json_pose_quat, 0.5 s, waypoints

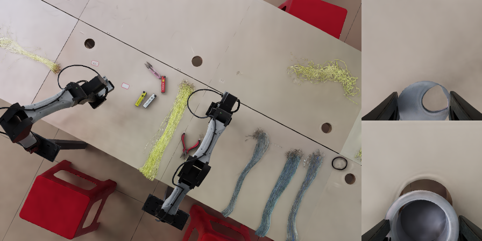R 523 -346 24, 20 0 -98, -1 -100 0, 60. L 331 180 40, 16 -7 -99, -41 -91 -1, 47. Camera 290 -242 1523, 8 2 -100, 46 -89 2
{"right": {"position": [0.523, -0.346, 0.024], "rotation": [0.002, -0.995, 0.007, -0.099], "gripper": 0.060}, "left": {"position": [0.331, 0.180, 0.040], "rotation": [0.015, 0.974, -0.210, 0.085], "gripper": 0.047}}

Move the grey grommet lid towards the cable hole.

{"right": {"position": [0.532, -0.348, 0.023], "rotation": [0.002, -0.995, 0.003, -0.104], "gripper": 0.018}, "left": {"position": [0.323, 0.103, 0.059], "rotation": [0.032, 0.951, -0.289, 0.108], "gripper": 0.037}}
